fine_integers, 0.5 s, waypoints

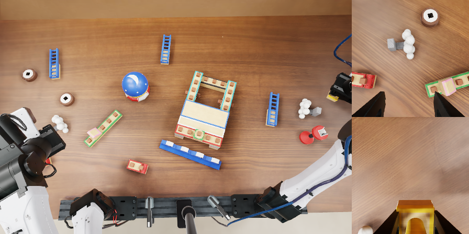R 366 -550 57, 15 -10 -98, -54 -84 0, 31. L 195 377 190, 48 30 -82, 53 -85 0, 43. Camera 61 29 780, 30 -1 -95, -2 -100 0
36628,-55023,5722,29484,-8702,2670,3068,19529,37676,18995,-27459,-7849,-8548,4306

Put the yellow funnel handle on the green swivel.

40910,-36469,9404,31198,-483,2728,0,19522,37702,18985,-27453,-7853,-8552,4359
